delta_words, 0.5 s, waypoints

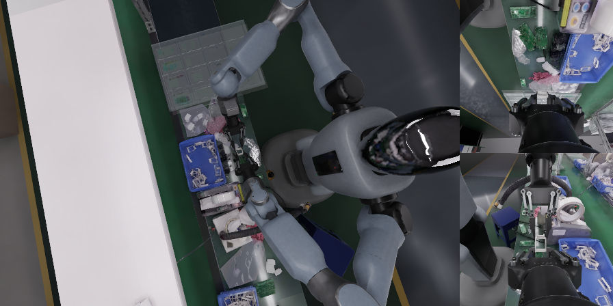R 40 996 155, 19 71 -68, -96 0 -27, 26. L 47 981 131, -20 70 68, -96 0 -28, 27. Camera 1200, 0 99 13, 100 0 0

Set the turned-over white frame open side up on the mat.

R tipaway 0 close 5 L right 0 open 18
